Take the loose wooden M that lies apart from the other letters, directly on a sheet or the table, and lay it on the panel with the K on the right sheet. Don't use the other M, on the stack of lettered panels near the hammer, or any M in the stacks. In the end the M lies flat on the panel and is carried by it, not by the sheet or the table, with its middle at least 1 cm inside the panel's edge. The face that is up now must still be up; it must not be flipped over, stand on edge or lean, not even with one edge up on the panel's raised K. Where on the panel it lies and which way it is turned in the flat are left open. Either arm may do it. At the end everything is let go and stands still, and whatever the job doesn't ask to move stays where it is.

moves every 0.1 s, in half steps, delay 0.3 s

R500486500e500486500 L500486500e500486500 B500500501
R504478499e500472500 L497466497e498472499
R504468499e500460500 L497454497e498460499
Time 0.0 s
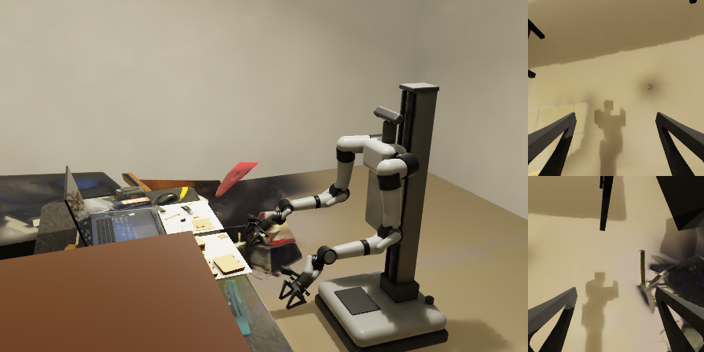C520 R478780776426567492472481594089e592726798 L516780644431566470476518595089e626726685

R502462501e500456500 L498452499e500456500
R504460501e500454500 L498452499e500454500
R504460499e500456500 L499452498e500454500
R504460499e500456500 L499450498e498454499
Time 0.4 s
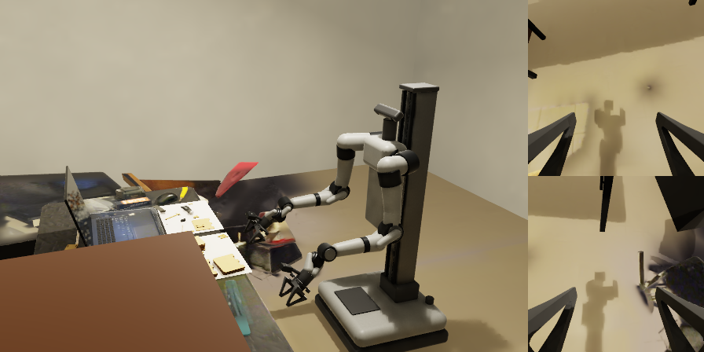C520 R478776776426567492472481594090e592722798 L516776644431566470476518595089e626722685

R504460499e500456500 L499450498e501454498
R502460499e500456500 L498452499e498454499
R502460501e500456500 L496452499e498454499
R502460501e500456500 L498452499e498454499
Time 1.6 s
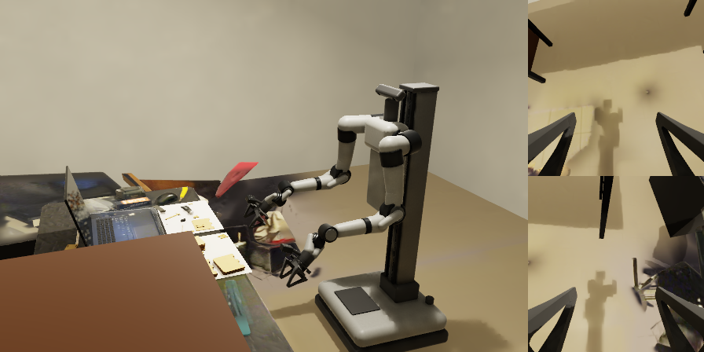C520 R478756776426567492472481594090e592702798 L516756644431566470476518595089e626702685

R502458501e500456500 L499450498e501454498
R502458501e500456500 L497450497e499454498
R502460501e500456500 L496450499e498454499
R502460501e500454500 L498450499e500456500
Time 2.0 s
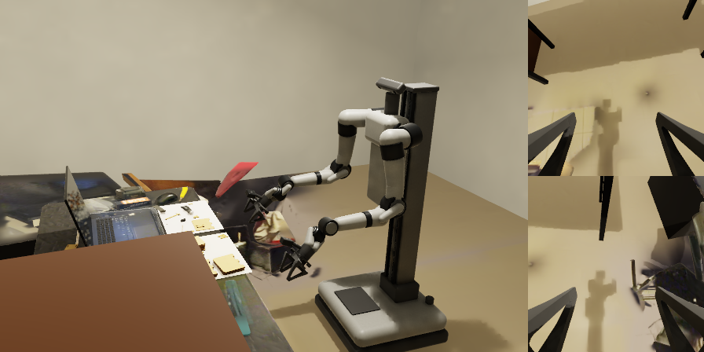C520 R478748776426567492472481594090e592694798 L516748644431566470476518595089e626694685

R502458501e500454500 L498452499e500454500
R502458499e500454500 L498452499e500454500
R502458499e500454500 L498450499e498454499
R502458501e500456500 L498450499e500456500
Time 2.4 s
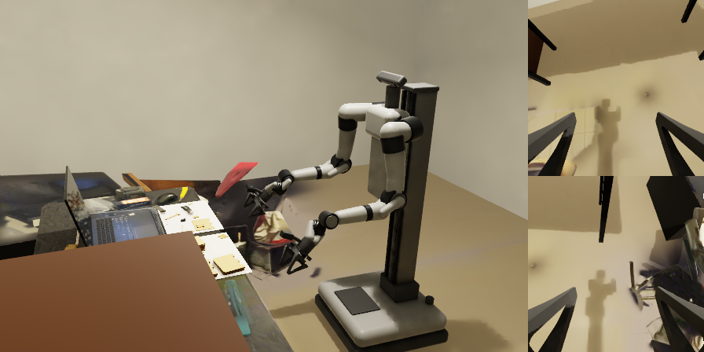C520 R478741776426567492472481594090e592687798 L516741644431566470476518595089e626687685

R502458501e500456500 L498452499e498456499
R502466501e500462500 L496458499e498460499
R502478501e500474500 L498472499e498474499
R502492499e500488500 L498484499e500486500
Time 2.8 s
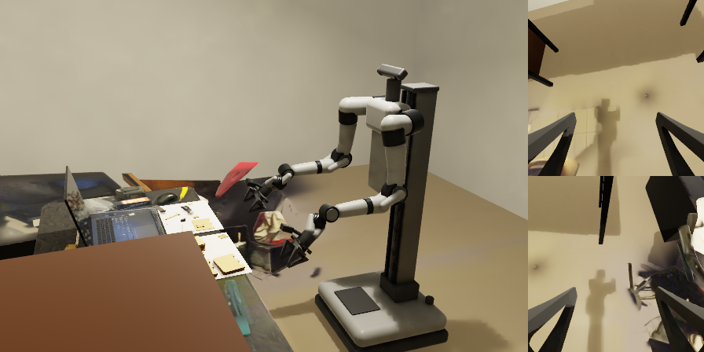C520 R478734776426567492472481594090e592680798 L516734644431566470476518595089e626680685

Re500494500 L499490498e500494500
Re500496500 L497492497e498496499
Re500498500 L498494499e498496499
L498494499
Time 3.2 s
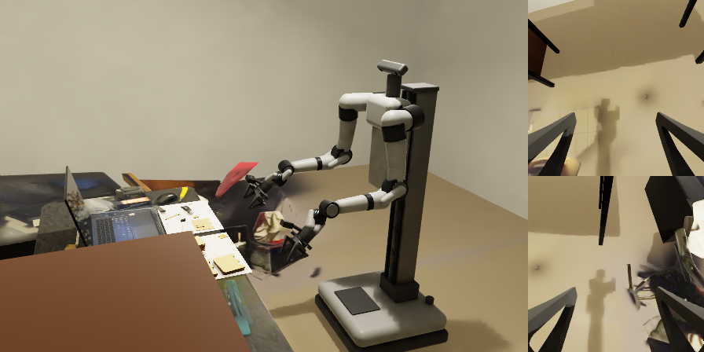C520 R478731776426567492472481594090e593677798 L516731644431566470476518595089e626676684

L498496499
L498496499
L500496500
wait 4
R499472502499500502500 L503488505502516494500
R498444506498500506500 L508478509505532491500
R496426505498500508500 L510470507503540488495
R497430512498500506500 L512468503501538488495
R499432512498500506500 L512470510500540487495
R501434511498500506500e512502501 L512470508500540487500
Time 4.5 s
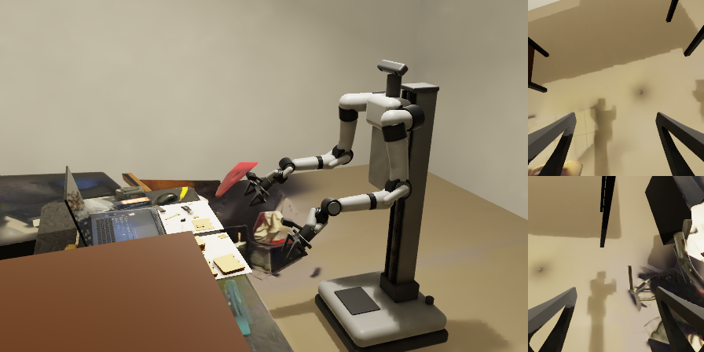C520 R478725775425566491472481594090e594677799 L516729645431569481490517598088e628674679

R501434511500500506500e511502499 L513470506500540487500
R500434508500500506500 L511468505500540487500
R501432502498500506500 L508468509497540489495
R500430508498500506500 L508466507495540490495
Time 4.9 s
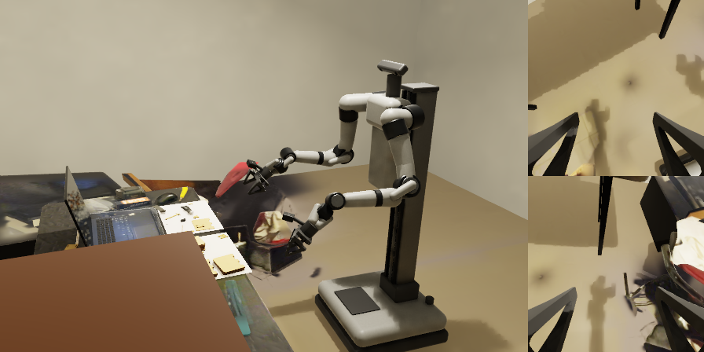C520 R477711778422562491474480594090e595677802 L519724647435576501518515597082e632667667

R500430508496500505500 L511470505495538488495
R498432506496500505500 L512470501493538488500
R498428506498500508500 L510468503493540490500
R497426503498498508500 L513472500491538489500
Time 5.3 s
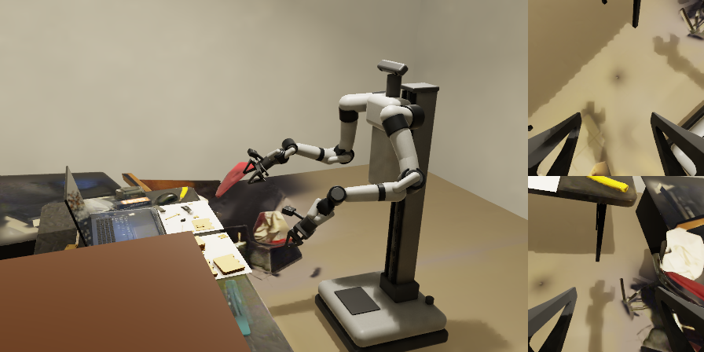C520 R477698778419559491475480595090e595677802 L521719650444581518546512588077e632657658

R496426505498498506500 L515474498491538489495
R496426505498498506500 L514474502491540489495
R497424503498498508500 L513474500491538489494
R498426506498500508500 L512472501490538491500
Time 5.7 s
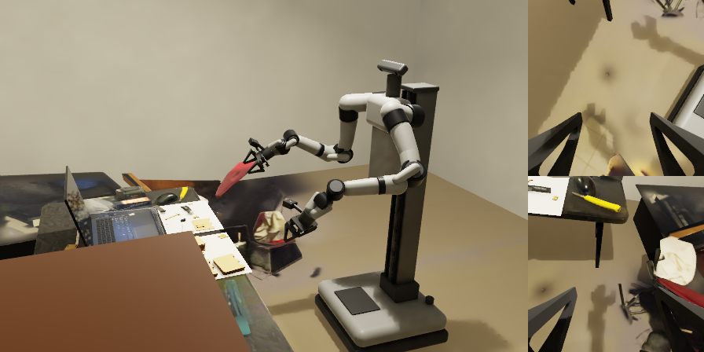C520 R477686780417555490476481595090e594676803 L523714653456585528569511571074e630648652

R499454504 L512472501490538491500
R500478500 L514474502488538490500
R502494499 L515474500488538492500
R502498499 L514472502487538494500
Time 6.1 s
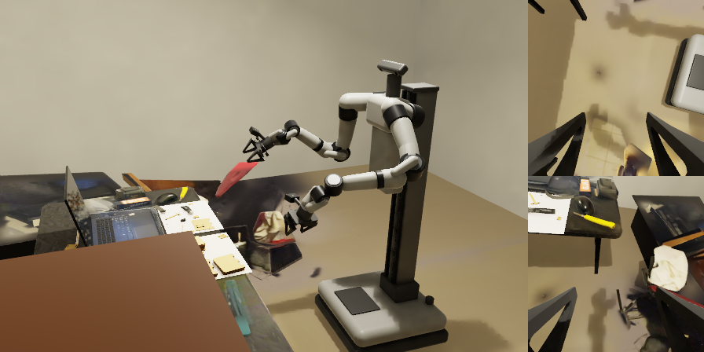C520 R477674781415552490477481595090e592675804 L525709654469589533585510552067e627642650

R502496499 L515474500487538494493
R502496499 L512474501487538494493
R502496501 L512476501487538496494
L511474505487538496500
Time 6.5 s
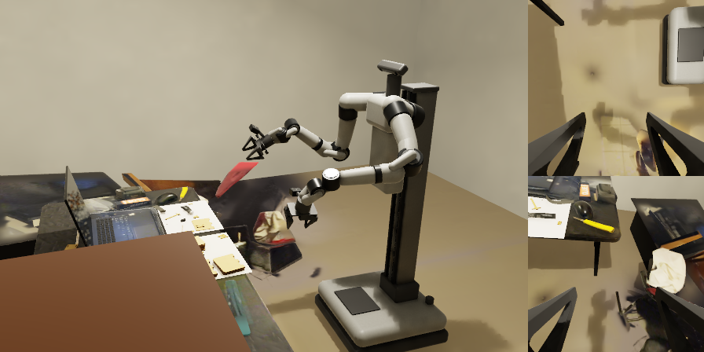C520 R476672781414551490477481596090e591674804 L528704656485593533597508522066e625637648

L513474506487538496500
L513474504486538498500
L512474503485538500495e488460497
L513476506485540500495e488458497
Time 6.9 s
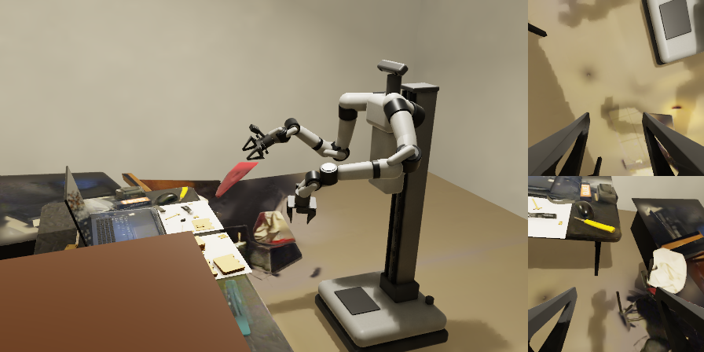C520 R476671781414551489477481595090e591674804 L530699657495596527600506495058e623633648

L511470499485538502495
L508468494485536502500
Re499494510 L511470497485538502500
Re499494510 L513476506487540502500e494462498
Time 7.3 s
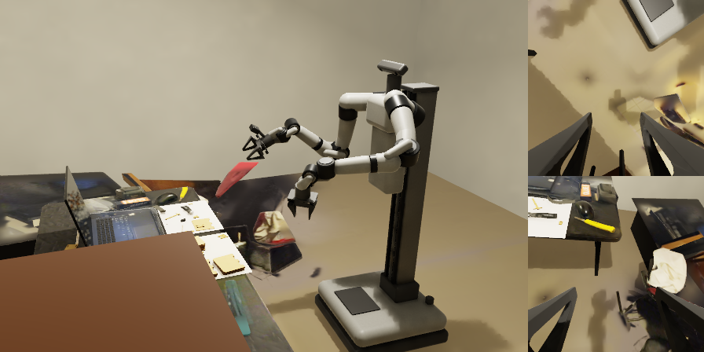C520 R476671781414551489477481595090e591674804 L533696661503598520595504469053e621628647

R498496506 L513476506488536505495e497458497
R497496503 L504472501490530505495
R497496503 L502476492490522505500
L502486499495514503500
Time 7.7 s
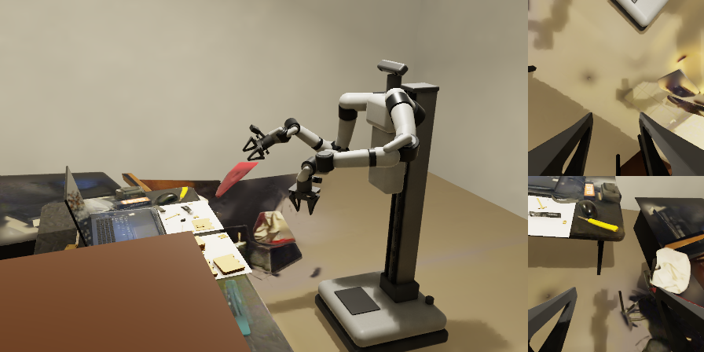C520 R477672780415551487475483595090e591674805 L536691661505599509581501442050e620623647

L504488501497514503500e498474499
L506486502495518503500e500470500
L502480499493520504500
L502482494493516504500
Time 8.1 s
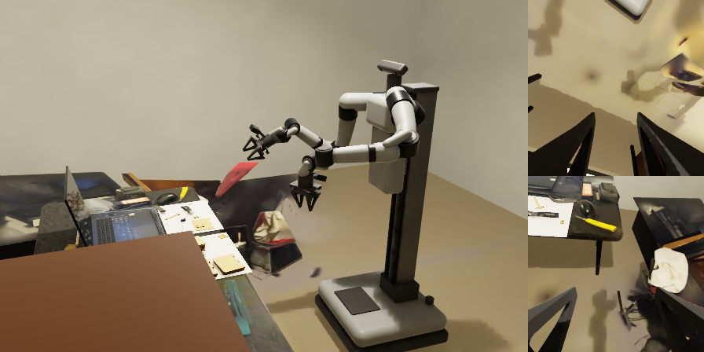C520 R477672780415551488476482595090e591674805 L536688662503600504572501431046e619619647

L503488497497510503500
L501494498
L501496498
hold
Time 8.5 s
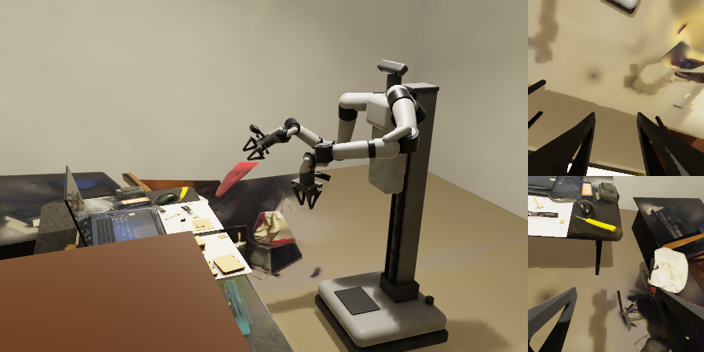C520 R477672780415551488476482595090e591674805 L537686662501600500564499423046e619616647

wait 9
B505500500
B510499500
B515499500
B518498500
B519498500
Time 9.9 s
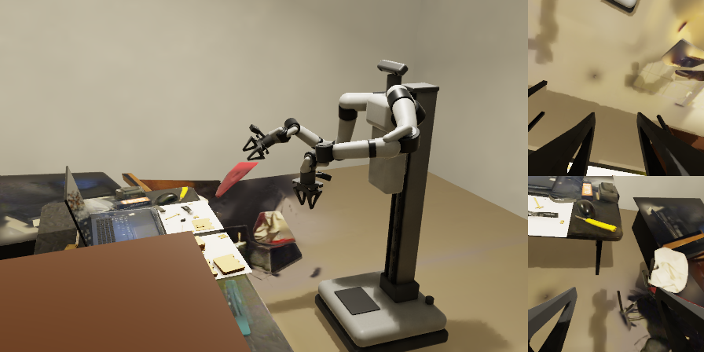C520 R477672780415551488476482595090e590674805 L537685661501600500563500422046e619616646

B519498500
B519497500
B519497500
B519497500
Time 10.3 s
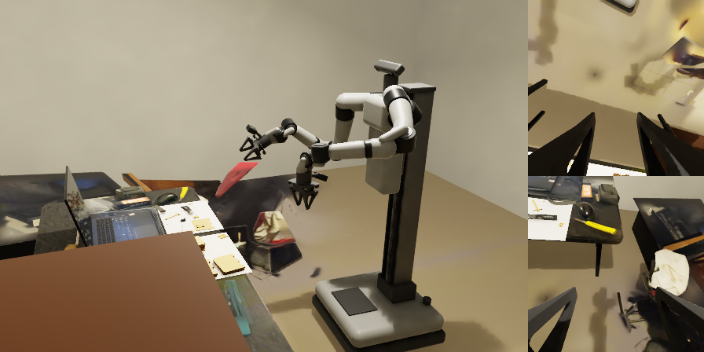C520 R473672779415551488476482595090e586674804 L533685660501600500563500422046e615616645

B519497500
B519497500
B519497500
B519497500
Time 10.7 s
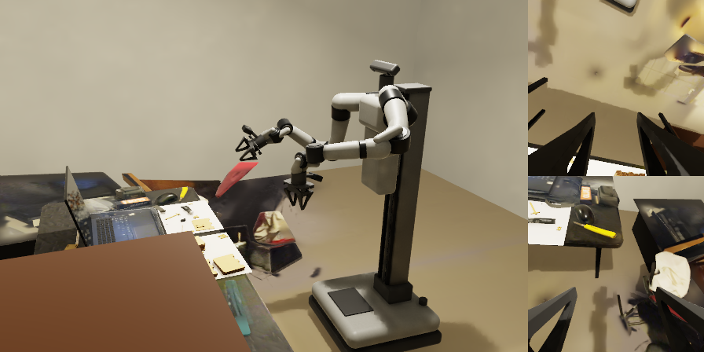C520 R468672778415551488476482595090e582674803 L529685659501600500563500422046e611616644

B519497500
B519497500
B519497500
B519497500
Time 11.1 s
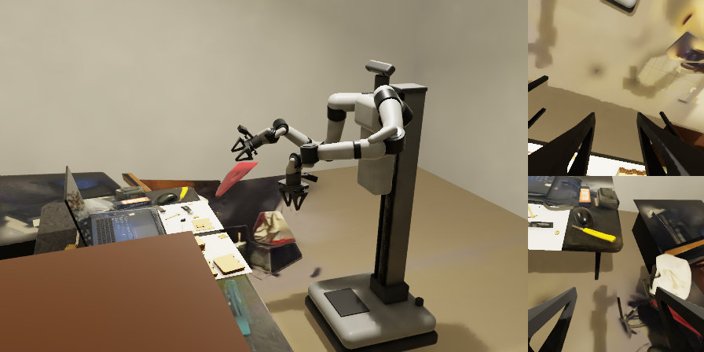C520 R464672777415551488476482595090e577674802 L524685659501600500563500422046e606616644

B519498500
B519498500
B519498500
B519497500
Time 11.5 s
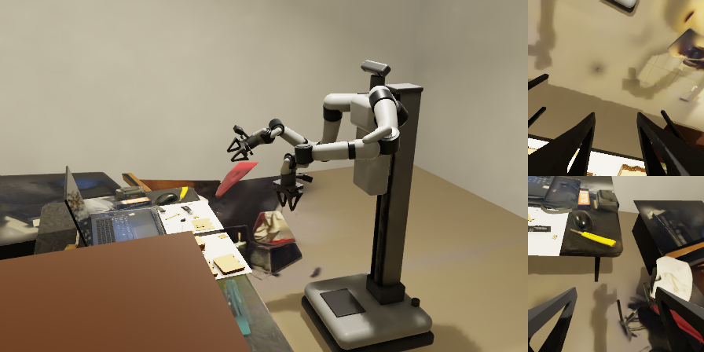C520 R458672776415551488476482595090e572674801 L519685657501600500563500422046e601616642

B519497500
B519497500
B519497500
B519497500
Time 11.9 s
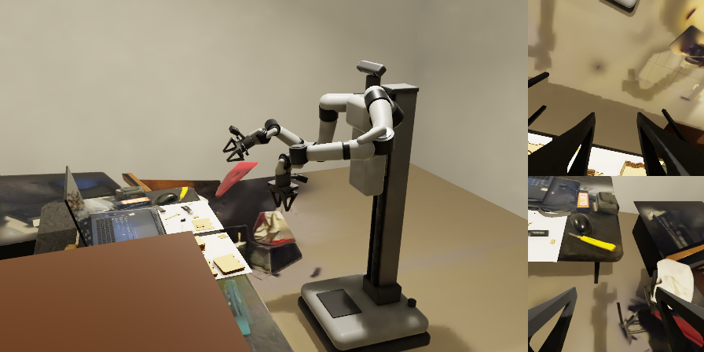C520 R453672775415551488476482595090e567674800 L514685656501600500563500422046e596616641

B519497500
B519497500
B519497500
B519497500
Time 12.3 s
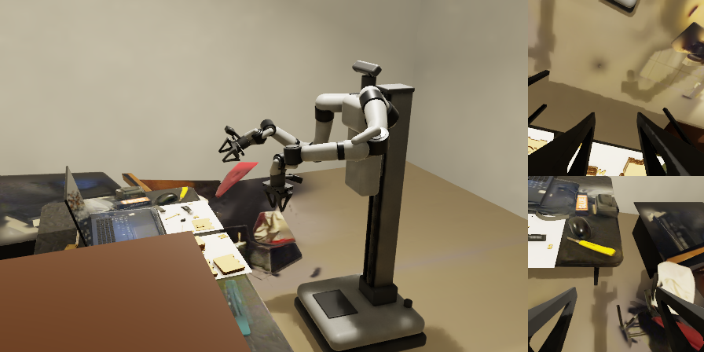C520 R448672774415551488476482595090e562674799 L509685655501600500563500422046e591616640

B519497500
B519497500
B519497500
B519497500
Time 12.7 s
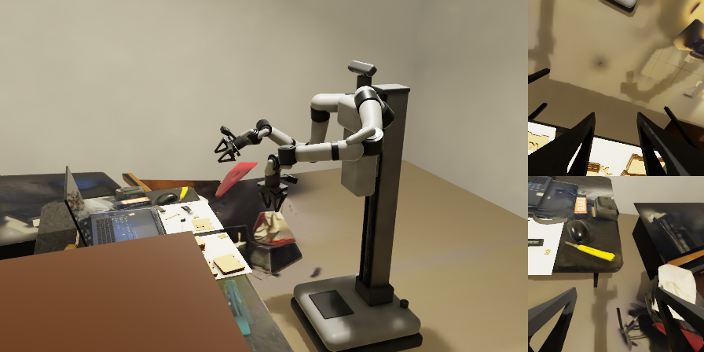C520 R444672773415551488476482595090e557674798 L504685654501600500563500422046e586616639

B519497500
B519497500
B519497500
B519497500
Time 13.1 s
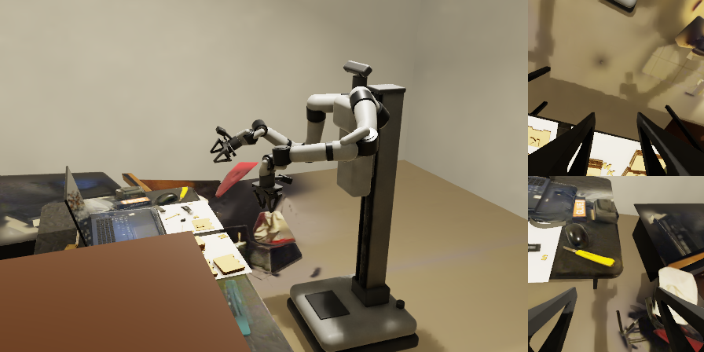C520 R439672773415551488476482595090e553674797 L500685654501600500563500422046e582616639

B519497500
B519497500
B519498500
B519498500
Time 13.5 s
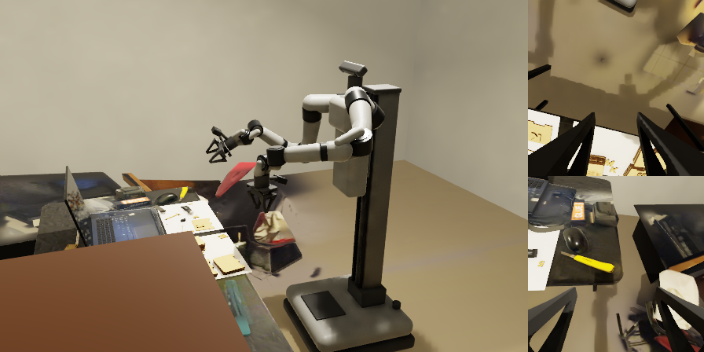C520 R434672772415551488476482595090e548674796 L494685653501600500563500422046e577616638

B519498500
B519497500
B519497500
B519497500
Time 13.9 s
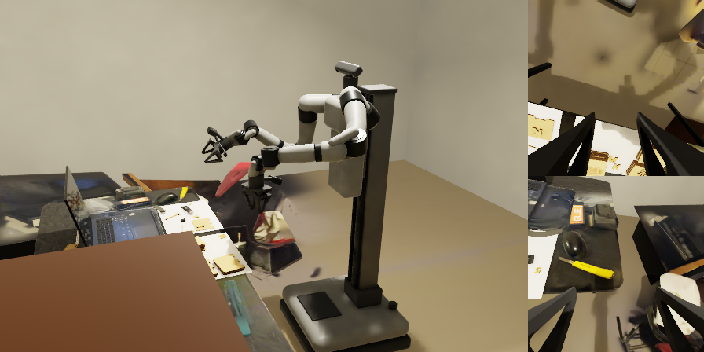C520 R429672770415551488476482595090e543674795 L490685652501600500563500422046e572616637

B519497500
B519497500
B519497500
B519497500
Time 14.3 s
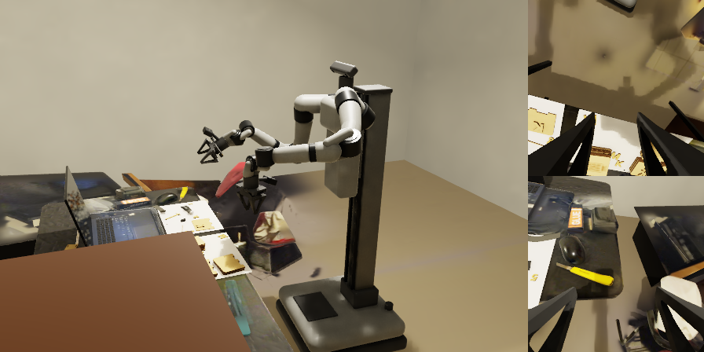C520 R424672770415551488476482595090e538674794 L485685651501600500563500422046e567616636

B519497500
B519497500
B519497500
B519497500
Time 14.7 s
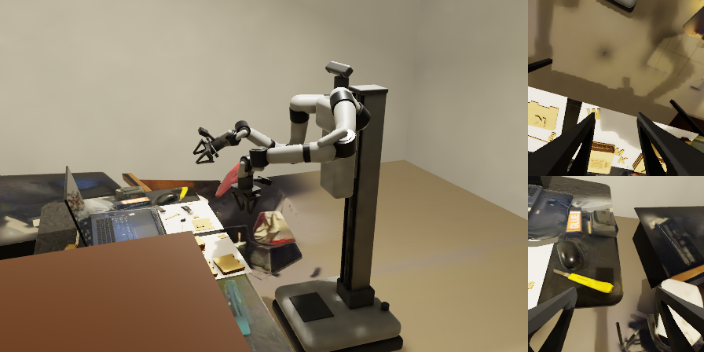C520 R420672769415551488476482595090e533674793 L480685650501600500563500422046e562616635

B519497500
B519497500
B519497500
B519497500
